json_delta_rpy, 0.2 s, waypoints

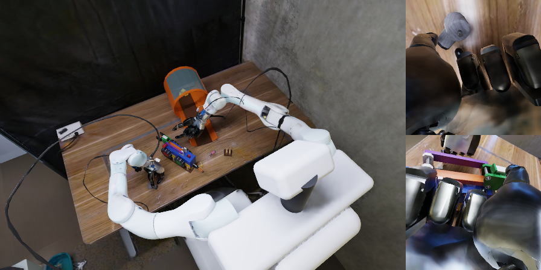R 567 95 176, 30 95 -12, 28 3 96, 45, tips 32 -130 246, 35 -186 246, 32 -137 143, 51 -142 133, 63 -143 118. L 418 307 33, -34 43 -83, 52 -65 -55, 32, tips -42 145 235, -43 186 235, -17 148 143, 1 156 132, 19 160 122. Camera -127 333 1249, 48 -28 -83, -50 -86 0

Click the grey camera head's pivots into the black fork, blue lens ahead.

{"right": {"position": {"x": 0.5, "y": -1.0, "z": 0.2}, "rotation": {"roll": -0.2, "pitch": 0.0, "yaw": 0.1}, "grip": 0.51, "thumb": {"thumb_x": 0.0, "thumb_y": -0.2, "thumb_z": 0.0}, "index": {"index_x": 0.2, "index_y": 0.6, "index_z": -0.1}, "middle": {"middle_x": 0.0, "middle_y": -0.1, "middle_z": -0.1}}, "left": {"position": {"x": -4.2, "y": 4.8, "z": -10.0}, "rotation": {"roll": -0.1, "pitch": 0.3, "yaw": -0.4}, "grip": 0.30, "little": {"little_x": -0.1, "little_y": 0.1, "little_z": -0.1}}}
